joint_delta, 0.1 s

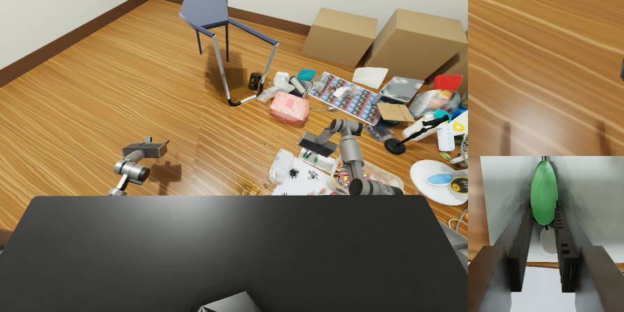R joints 135 -81 -79 -36 -3 78 15, 566 -428 17, 6 -4 -100, -49 -87 1, 13. L joints -79 -88 104 -101 17 43 -21, 601 392 116, 76 0 -65, -1 -100 -1, 92. Torso joints 11. Base. Camera 144 -1 833, 46 -1 -89, 0 -100 1

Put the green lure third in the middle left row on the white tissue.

B500500500
